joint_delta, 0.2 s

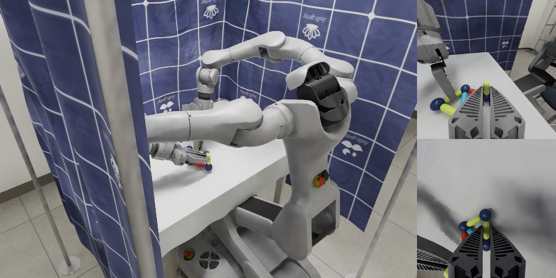R joints 33 -15 -121 -69 162 -61 -26, 459 46 27, -14 28 -95, 41 -86 -31, 18. L joints -41 67 152 -99 -58 -31 -56, 351 93 70, -21 -84 -50, -97 25 0, 16. Camera -465 763 889, 63 -53 -56, -65 -76 0

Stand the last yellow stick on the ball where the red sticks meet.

R500500500500500500500496 L500501501499503500501518
